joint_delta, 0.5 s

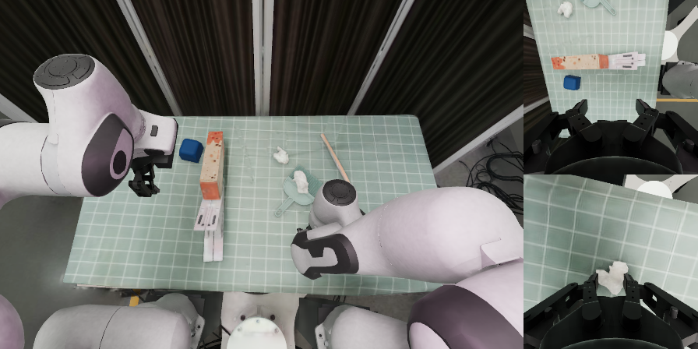R joints -22 2 39 -171 -4 165 143, 260 -160 26, -12 -4 -99, -24 97 -1, 41. L joints 1 -40 0 -153 0 113 44, 333 257 312, 1 0 -100, -100 -4 -1, 85. Camera 104 4 907, 37 2 -93, 7 -100 0

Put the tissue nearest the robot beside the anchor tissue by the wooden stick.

R538419522494677439384460
